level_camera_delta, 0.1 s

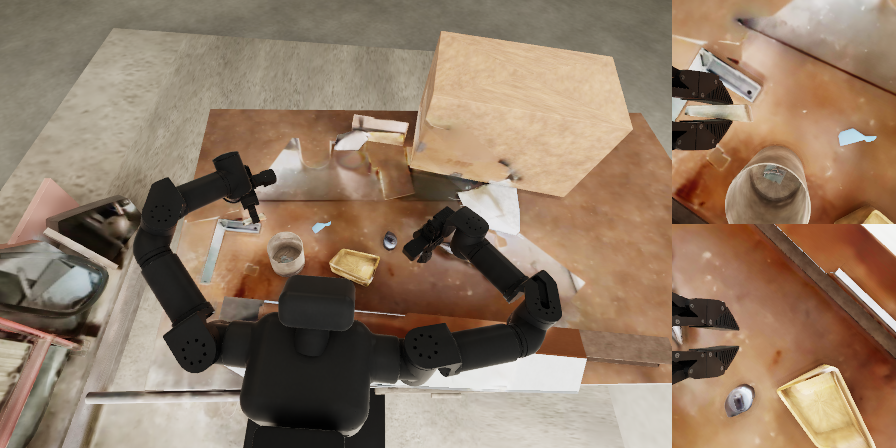R 319 1135 536, -1 100 1, -64 -1 77, 21. L -276 1128 682, 0 100 0, 43 0 -90, 19. Camera 1297, 2 86 51, 100 -2 0

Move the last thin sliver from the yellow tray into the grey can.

R508501499500500500501 L500500500500500500481
